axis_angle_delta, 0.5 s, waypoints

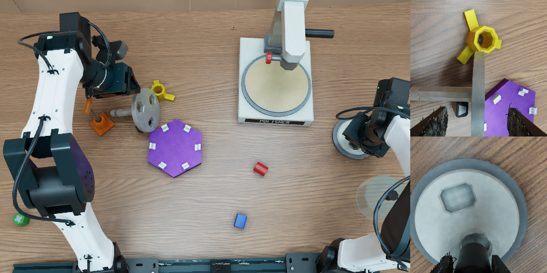R 306 -364 54, 18 -15 -97, -63 -77 0, 25. L 423 216 132, 13 -42 -90, -11 -91 41, 44. Camera 26 45 903, 33 -1 -94, -3 -100 1

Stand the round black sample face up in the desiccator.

right position: 0.1 -0.2 -0.2; gripper: 0.0
left position: -0.4 0.1 -0.3; rotation: 0.37 0.90 0.24 0.7; gripper: 4.4
